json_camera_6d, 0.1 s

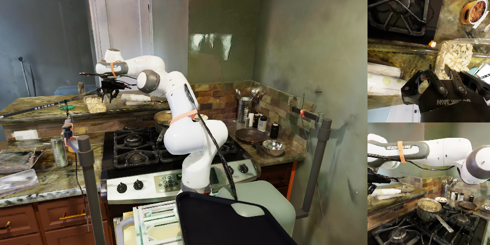R -498 -138 1528, -29 80 52, -88 -2 -47, 44. Camera 653, 0 -93 -37
{"arm": {"position": [-0.498, -0.138, 1.528], "rotation": [0.368, 0.601, -0.709, -0.882, -0.015, -0.471], "gripper": 0.044}}

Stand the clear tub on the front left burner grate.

{"arm": {"position": [-0.499, -0.138, 1.529], "rotation": [0.366, 0.605, -0.707, -0.881, -0.019, -0.472], "gripper": 0.040}}
